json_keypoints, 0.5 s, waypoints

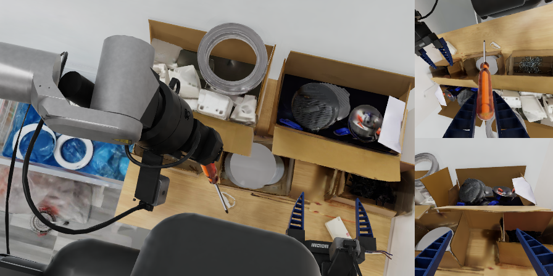R 243 -217 145, 96 13 -26, 12 -99 -5, 102. L 258 33 292, -4 -37 -93, 14 92 -37, 23. Camera 120 -5 1146, 19 4 -98, 23 -97 0
{"right": {"points": [128.4, -233.0, 176.0, 235.9, -156.8, 147.9, 250.8, -278.0, 142.3]}, "left": {"points": [262.5, 77.1, 403.6, 260.9, 52.9, 284.1, 254.7, 13.0, 300.2]}}

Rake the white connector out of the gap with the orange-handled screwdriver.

{"left": {"points": [248.7, 93.3, 369.8, 240.0, 53.1, 256.6, 244.7, 35.3, 264.4]}}
